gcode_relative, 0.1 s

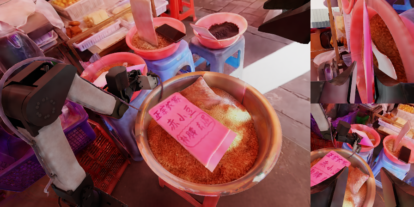R 444 -21 858, -5 100 3, 98 4 19, 56. L 458 437 573, 88 36 -30, -24 -21 -95, 21. Camera 67 -2 1057, 47 41 -78, 42 -88 -20

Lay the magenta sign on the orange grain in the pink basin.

T1 G91 G1 X0.0 Y0.0 Z-0.3 A0.0 B0.0 C0.0 S56.6
T2 G91 G1 X0.0 Y0.0 Z0.0 A0.0 B0.0 C0.0 S22.0
